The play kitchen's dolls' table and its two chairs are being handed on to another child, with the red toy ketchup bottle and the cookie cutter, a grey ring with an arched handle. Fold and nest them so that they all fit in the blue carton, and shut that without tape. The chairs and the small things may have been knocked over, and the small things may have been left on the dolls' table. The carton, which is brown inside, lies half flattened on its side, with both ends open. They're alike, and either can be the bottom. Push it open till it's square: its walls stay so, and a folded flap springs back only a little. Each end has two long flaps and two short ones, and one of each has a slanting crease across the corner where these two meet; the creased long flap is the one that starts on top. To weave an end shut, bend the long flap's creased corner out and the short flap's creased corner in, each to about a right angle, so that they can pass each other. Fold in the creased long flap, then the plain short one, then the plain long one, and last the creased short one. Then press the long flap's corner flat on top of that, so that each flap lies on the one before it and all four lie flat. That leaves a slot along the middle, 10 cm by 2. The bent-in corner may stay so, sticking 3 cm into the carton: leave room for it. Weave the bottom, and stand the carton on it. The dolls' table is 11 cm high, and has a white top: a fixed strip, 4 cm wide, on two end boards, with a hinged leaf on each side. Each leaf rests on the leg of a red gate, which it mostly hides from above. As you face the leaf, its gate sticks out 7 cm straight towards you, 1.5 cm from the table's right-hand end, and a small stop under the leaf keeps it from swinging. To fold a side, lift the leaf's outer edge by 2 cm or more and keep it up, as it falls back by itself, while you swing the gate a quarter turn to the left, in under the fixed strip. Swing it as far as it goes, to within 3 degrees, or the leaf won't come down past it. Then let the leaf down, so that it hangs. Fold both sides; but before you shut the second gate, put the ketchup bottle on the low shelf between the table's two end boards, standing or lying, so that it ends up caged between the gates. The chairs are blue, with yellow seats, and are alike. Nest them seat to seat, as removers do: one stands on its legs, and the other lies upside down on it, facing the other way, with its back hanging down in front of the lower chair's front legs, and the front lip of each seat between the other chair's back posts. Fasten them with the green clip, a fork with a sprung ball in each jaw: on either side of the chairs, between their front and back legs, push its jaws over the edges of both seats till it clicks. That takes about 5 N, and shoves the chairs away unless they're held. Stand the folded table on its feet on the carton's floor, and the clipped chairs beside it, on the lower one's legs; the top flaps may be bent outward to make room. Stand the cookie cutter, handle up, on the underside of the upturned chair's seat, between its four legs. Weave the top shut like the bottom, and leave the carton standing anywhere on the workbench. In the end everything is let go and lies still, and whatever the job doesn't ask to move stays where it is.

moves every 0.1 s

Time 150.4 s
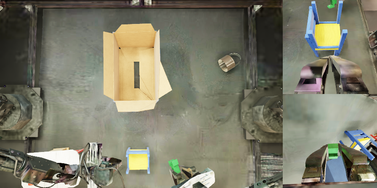C584 R526698205454586522413462467022 L482694211574567499501500600000

R498502506505482493490
R498502505505481493490
R497502505505481493490
R497502506505481493490
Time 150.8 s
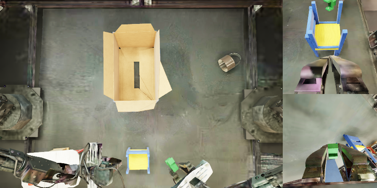C584 R525698207457588517422473443022 L482694211574567499501500600000

R496502506505481494490
R496502505505480494490
R496502505505480494490
R496502506504480494490
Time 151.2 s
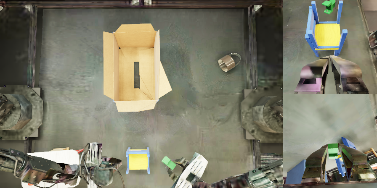C584 R523698209459590513439483423022 L482694211574567499501500600000

R494502506504481495490
R494502505504481496490
R494502504504480498490
R493501504504480499490
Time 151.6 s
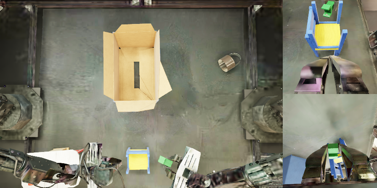C584 R520698210460591507461490408022 L482694211574567499501500600000

R494502505505480499490
R497503504503488499490
R497502504503488499490
R496502503504485499490
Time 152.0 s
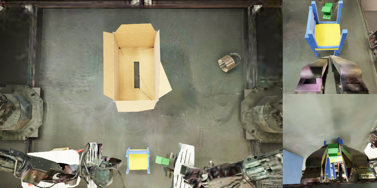C584 R518698212459591504480495402022 L482694211574567499501500600000

R498503503503488499490
R497503505503488500490
R496503504504485500490
R497502504503488500490
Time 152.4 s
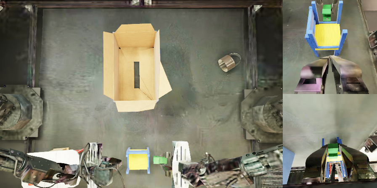C584 R516698213458591500498500400022 L482694211574567499501500600000

R500503503502494499490
R501503501
R502503500
R502503500
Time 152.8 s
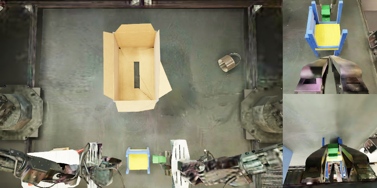C584 R516698213458591500501501400022 L482694211574567499501500600000

R502503500
R502503500
R502503500
R501503500
R501503500
R501502500
R501502500
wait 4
R497501498499500501490 L504503502
R494502497 L508506502
R494502498 L511507504
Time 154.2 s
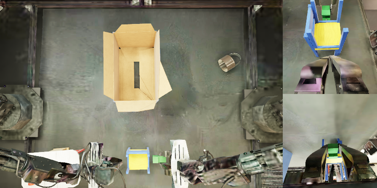C584 R516700213459591500502501400022 L482696211574568499502500600000

R495500499 L514506505
R491496499 L510504503
R486496499 L507500502
R484494500 L505498501
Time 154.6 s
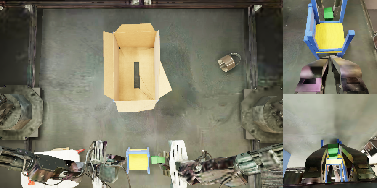C584 R514701213459591500503501400022 L485697212573568499502499600000

R485493502499501503490 L506497503
R486493502498502503490 L507496505500498499500
R486493502498502503490 L507496505
R485492502498501504490 L506496505
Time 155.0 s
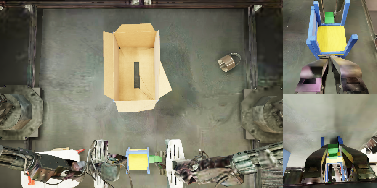C584 R512700213458591499501500400022 L486697213574568500501500600000

R485491502499501504490 L507496506500498499500
R484491503498501504490 L508495507
R481490504498502504490 L509494508500497498500
R483491504498502504490 L509494508500497498500
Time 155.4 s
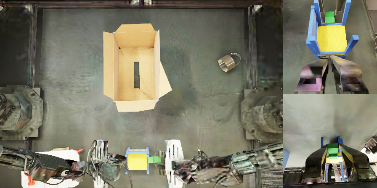C584 R511701213458591499502499400022 L486697213573568500501500600000

R483490504499502504490 L510494508500497498500
R484490505499502504490 L510494508500497498500
R484489504499501505490 L510494508500497498500
R486490503499501504490 L508495506500498498500
R489491502499501503490 L506496503500499499500
R490492502 L505496502
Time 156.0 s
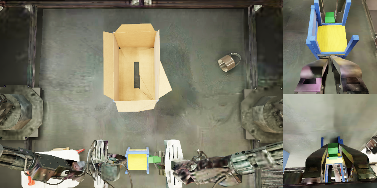C584 R511701213458591499502500400022 L486697213573568500500500600000

R492493500500501502490 L504496500500500499500
R494494499500500501490 L502498498
R496495499 L502498497500501500500
R495495498 L502498497
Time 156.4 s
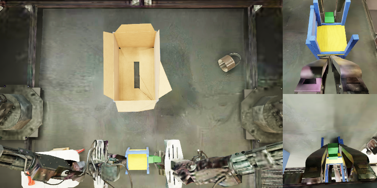C584 R511701213459591500502500400022 L486697213573568500501500600000

R495495499 L502498497
R495495499 L502498498
R495495499 L502498498
R495495499 L502498498
R495495499 L502498498
R495495499 L501498498
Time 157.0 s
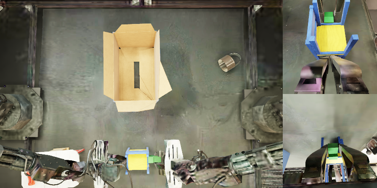C584 R511701213459591500502500400022 L485697213573569499501500600000

R495495499 L502498499
R496496499 L502499500
R497497499 L502499501
R497497500 L502498501
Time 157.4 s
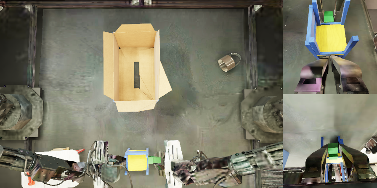C584 R511700212458591499502500400022 L485697212573569499501500600000

R497497501 L502498500
R498498501 L502498501
R498498501 L502498501
R498498501 L502498501
R498498501 L502498501
R498498501 L502498501
R498498501 L502498501
R498498501 L502498501
R498498501 L502498501
R502498501 L498498501
R507499501 L494498501
R506498501 L494499502
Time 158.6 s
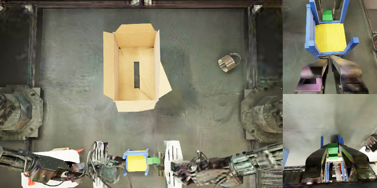C584 R510699212457590499502499400022 L485697211573569499502500600000

R510501501 L495498503
R514504502 L495499504
R517505501 L495499503
R518506501 L495501503
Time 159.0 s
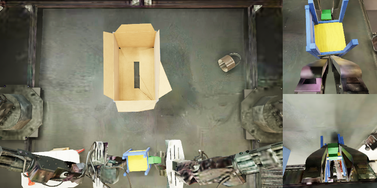C584 R511698213456590499501499400022 L485696212574568499502500600000

R519506500 L495501503
R519506499 L495502502
R516506498 L496502502
R513507499501499497490 L498501500
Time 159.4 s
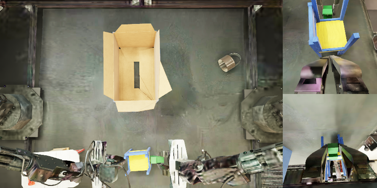C584 R513698213455590499501499400022 L484697212573568499501500600000

R512506499501499497490 L499501500
R512507500501499497490
R511507499
R511507499
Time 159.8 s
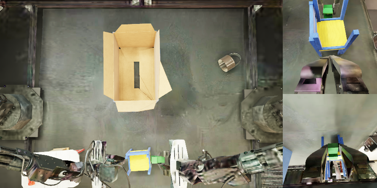C584 R514698213456590499501499400022 L484697212573568499501500600000

R509505499
R506503500
R503502500
hold
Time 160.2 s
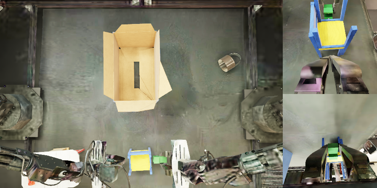C584 R516699213457591499502500400022 L484697212573568499501500600000

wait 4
R500501500501498495490 L506499497500498500500
R500501501501496491490 L513499494500495500500
R498501501500498493490 L513499494500496499500
R495501502499501497490 L508500495
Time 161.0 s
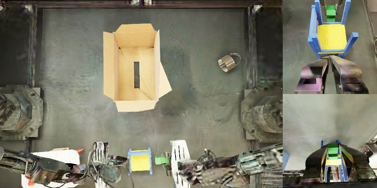C584 R518700213465594499507501400022 L486697212573568502497500600000

R490501501 L504500497
R486500501 L504500497
R484499502 L505499499
R484498504499502502490 L506498502500499499500
